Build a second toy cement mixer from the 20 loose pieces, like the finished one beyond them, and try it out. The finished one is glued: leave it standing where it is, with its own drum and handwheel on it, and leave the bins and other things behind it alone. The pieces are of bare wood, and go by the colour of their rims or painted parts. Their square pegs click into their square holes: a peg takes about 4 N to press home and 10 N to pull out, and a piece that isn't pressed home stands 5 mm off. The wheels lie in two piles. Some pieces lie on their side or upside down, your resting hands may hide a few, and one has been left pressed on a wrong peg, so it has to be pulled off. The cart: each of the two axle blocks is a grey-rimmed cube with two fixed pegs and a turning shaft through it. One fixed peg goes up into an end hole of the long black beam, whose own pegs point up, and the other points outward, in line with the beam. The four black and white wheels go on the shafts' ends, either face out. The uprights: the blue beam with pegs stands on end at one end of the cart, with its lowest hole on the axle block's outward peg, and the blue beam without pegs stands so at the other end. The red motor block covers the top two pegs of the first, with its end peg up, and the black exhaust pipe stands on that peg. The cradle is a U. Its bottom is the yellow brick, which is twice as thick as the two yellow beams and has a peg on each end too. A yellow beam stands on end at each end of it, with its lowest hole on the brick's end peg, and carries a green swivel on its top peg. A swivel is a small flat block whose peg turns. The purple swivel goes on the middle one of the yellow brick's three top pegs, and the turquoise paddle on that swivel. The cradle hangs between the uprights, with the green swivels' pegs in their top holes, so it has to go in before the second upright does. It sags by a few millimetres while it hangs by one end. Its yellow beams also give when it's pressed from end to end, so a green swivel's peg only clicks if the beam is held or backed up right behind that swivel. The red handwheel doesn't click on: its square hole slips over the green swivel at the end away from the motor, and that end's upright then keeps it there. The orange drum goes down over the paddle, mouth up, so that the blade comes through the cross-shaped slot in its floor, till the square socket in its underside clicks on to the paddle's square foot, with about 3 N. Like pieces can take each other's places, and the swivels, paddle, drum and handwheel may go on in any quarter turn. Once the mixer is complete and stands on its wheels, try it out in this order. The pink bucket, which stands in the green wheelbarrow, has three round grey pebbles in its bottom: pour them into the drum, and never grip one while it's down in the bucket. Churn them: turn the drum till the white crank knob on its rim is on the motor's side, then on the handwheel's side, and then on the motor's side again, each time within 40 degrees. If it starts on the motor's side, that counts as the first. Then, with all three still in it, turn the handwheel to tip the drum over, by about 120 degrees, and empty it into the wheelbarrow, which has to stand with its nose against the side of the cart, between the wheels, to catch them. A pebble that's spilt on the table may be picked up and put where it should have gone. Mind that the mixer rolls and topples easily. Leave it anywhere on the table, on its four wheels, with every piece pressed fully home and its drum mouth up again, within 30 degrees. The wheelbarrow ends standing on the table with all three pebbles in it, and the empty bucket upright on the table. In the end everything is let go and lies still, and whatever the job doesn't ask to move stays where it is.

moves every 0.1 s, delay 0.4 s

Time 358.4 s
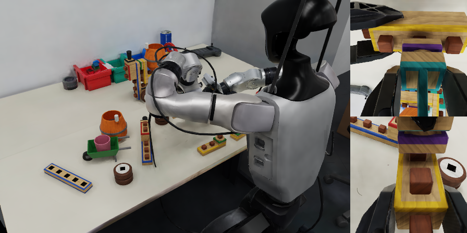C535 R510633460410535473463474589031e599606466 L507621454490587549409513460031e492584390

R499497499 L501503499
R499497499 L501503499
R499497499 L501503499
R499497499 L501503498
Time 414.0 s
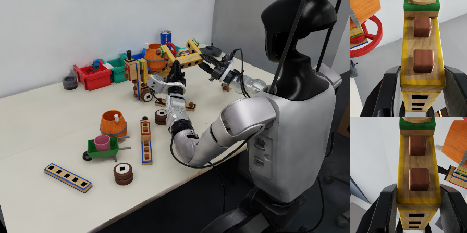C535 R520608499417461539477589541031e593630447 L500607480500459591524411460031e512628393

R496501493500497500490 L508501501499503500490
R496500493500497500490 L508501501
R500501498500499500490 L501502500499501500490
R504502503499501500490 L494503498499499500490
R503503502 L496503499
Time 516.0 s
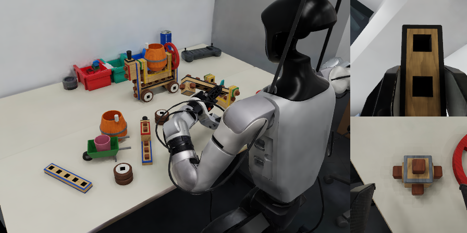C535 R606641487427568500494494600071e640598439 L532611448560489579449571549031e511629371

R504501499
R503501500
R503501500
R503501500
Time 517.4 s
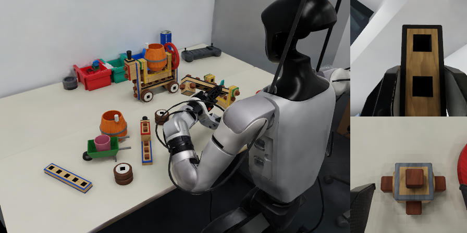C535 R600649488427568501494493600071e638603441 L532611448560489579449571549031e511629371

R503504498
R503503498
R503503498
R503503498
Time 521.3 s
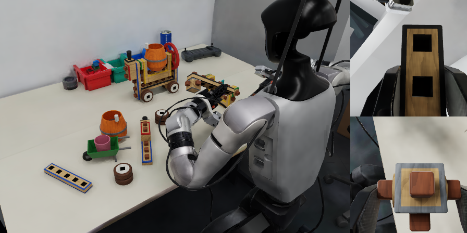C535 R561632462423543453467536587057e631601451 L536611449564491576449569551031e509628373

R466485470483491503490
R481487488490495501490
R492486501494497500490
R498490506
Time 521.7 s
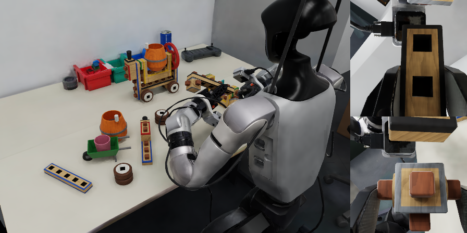C535 R540625444429517431450557565057e617611458 L536611449564491576449569551031e508627373

R500492502
R500494498
R500494497
R499495497
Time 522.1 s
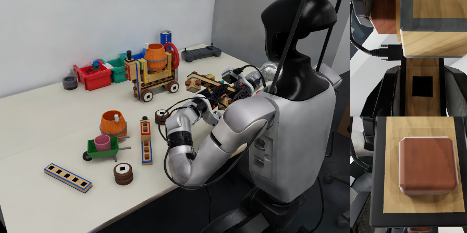C535 R535622443432512428449562559057e610614460 L536611449564491576449569551031e508626372

R499495498
R499496498
R499496498
R499496498
R499496498
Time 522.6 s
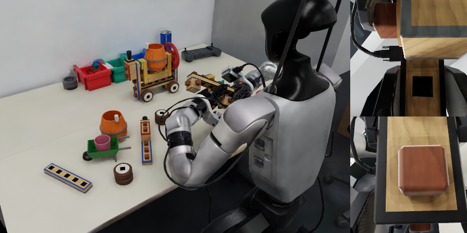C535 R535622443432511428449563558057e610614460 L536611450564491576449569551031e508626372

R499496498
R499496498
R499496498
R500497498
R500498499
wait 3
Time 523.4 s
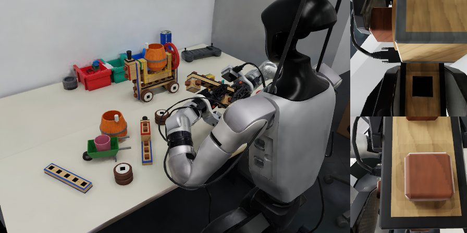C535 R535621443432511427448563558057e610614460 L536611450564491576449569551031e508626372

hold
R501500500500500501490
R503501501499501501490
R503501502
R502500503
R501497505
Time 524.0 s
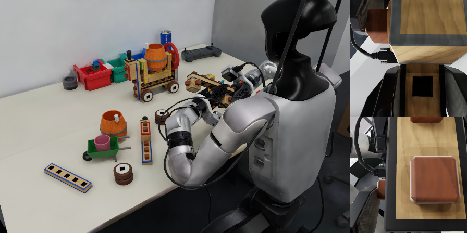C535 R535621442433510427447563557057e610614460 L536611450564491576449569551031e508626372

R501497507
R500497508
R500497508
R501498506
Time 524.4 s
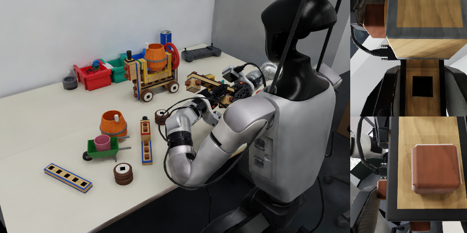C535 R536621442433509427447563556057e610614460 L536611450564491576449569551031e508626372

R501499505
R500499503
R500499502
R500499502
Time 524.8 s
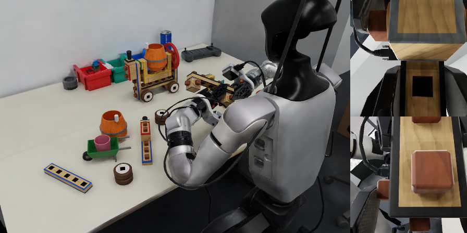C535 R536620444433508427447563556057e610613461 L536611450564490577449569551031e508626372

R500500502
R500500502
R500499502
R500500502
R500500502
R500500502
R500500502
R500500502
R500499502
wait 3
R500498503 L500502500
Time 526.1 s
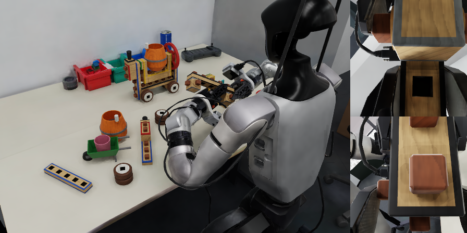C535 R536620444432509427447563557057e610613461 L536611450564490576449569551031e508626372

R499497505501501501490 L500503499498500500490
R499495507 L500505499
R499494508502501502490 L502507498497501500490
R499494507 L502506498497501500490
R499496506 L502508498497501501490
R499496506 L502508498496501501490
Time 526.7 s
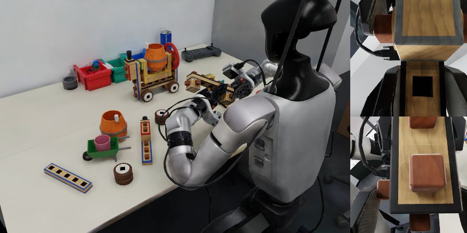C535 R536620445432509427448563557057e610612461 L536611450563490577449569551031e508626372

R499496505 L502508498496501501490
R499496505 L502508498496502501490
R499497505 L503507498497502501490
R499496505 L502507498497501500490
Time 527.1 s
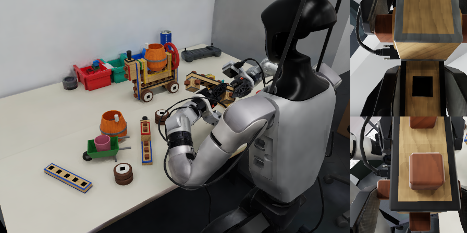C535 R536619445432509427447563557057e610612461 L535610450563489577449569551031e508626372

R499496504 L501506498
R499496504 L502506498
R499497504 L502506498
R499497504 L502506499
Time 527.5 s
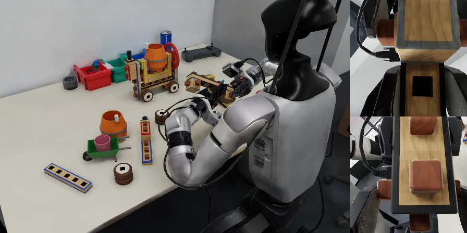C535 R536619446432510427447562558057e610612461 L536611450563490577449570551031e508626372

R500499501500501501490 L501503499499501501490
R501501498499500500490 L501499500500501500490
hold
hold
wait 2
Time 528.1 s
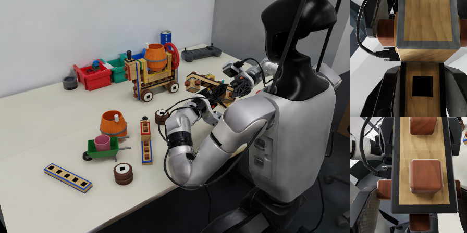C535 R536619446432510427447563558057e610612461 L536611450563490577449570551031e508626372

R500499500500500500515
R500499500500500500515
R500499500500500500513
hold
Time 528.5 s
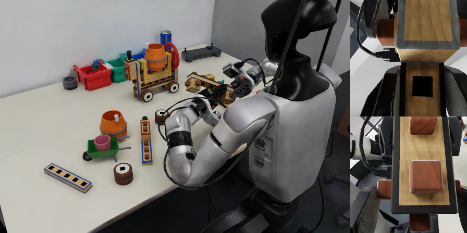C535 R536619446432510427447563558057e610612461 L536611449564491576449570551031e508626372

hold
hold
hold
hold
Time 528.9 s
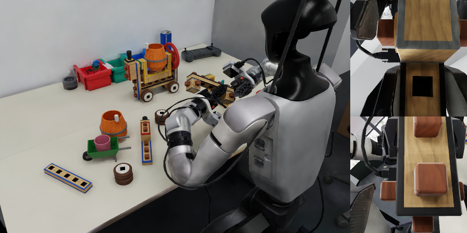C535 R536619446432509427447563557071e610612461 L536611450564491576449570550031e507626372

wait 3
R507500509 L493500495
R514499517 L486500489
R507504525506505499500 L476501483
R494510528511510498500 L471502480
R473518524519518497500 L465502476
R458524522524523495500 L462501474
R449526517526525495500 L460501473
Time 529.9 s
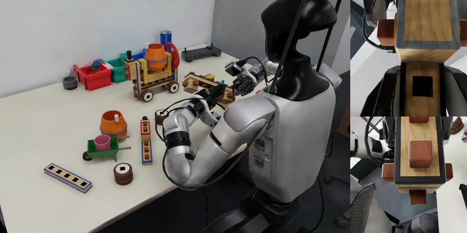C535 R539619449431510428448563558071e611610461 L533610447564490576450569552031e507625370

R448527518527526494500 L459501473
R449527519527526494500 L462502475e493477483
R450528518528526493500 L465502477e493477485
R452529517527525493496 L471502481
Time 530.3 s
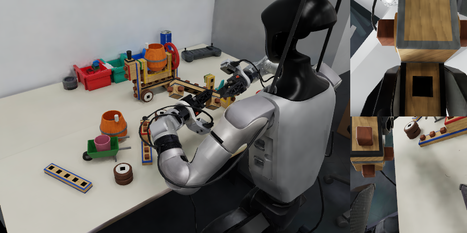C535 R528625458418530452468547583071e607612461 L520610438565489576451570552031e504618362

R453528517527525493500 L477502485
R460525517523522493500 L485503491
R467522516520519494500 L491503496498498502490
R482514511513511496500 L495503498498498502490
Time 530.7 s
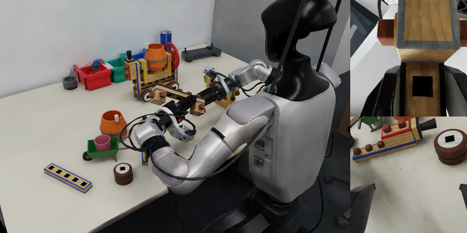C535 R512632463411543485495523597070e597618460 L510610431565489576451569552031e502613358

R492507505507505498500 L496503499498498502490
R498502501504501500500 L496503499
R498499498 L496503499
R497499496 L496503499
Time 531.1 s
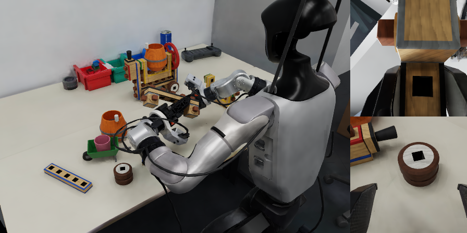C535 R500639468415549517519499598068e584621455 L506610428564488575451570553031e501611357

R498500496 L496503499
R498500496 L496503499
R498500495 L496503499
R498500495 L497502499
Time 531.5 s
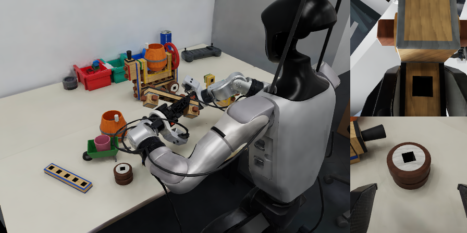C535 R499640469416549522523495597068e583621454 L506610428564488576451570552031e501611357

R497499495
R497499496
R498499496
R498499496
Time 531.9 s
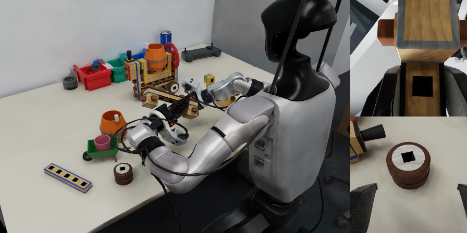C535 R499640469416549523523495597068e583622454 L506610428564490576450570551031e501610356

R497499495
R497499495
R497499496
R498499496
R498499496
R498499496
R497499496
R497499495
R497499496
R498499496
R498499496
R497499496
R489505496
R480510497
R474515499
R474516499
R477516500
R480514500
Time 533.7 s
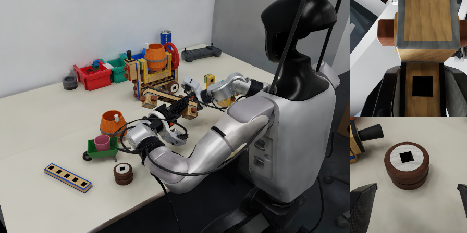C535 R497641470416549524524495597068e581621454 L505611427563490577449570551031e501610356

R483512500
R484511499502497500500
R489507498502497500500
R493503496502497500500
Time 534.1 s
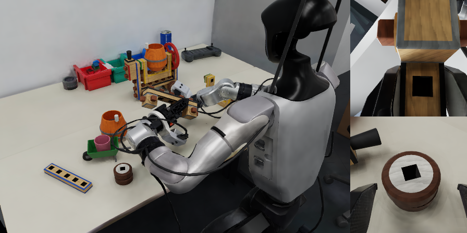C535 R490646471416549524525495597068e575620452 L505611427563490577449570551031e501610356

R496499494502497500500
R496498494502497500500
R496497493502497500500
R496498493502497500500
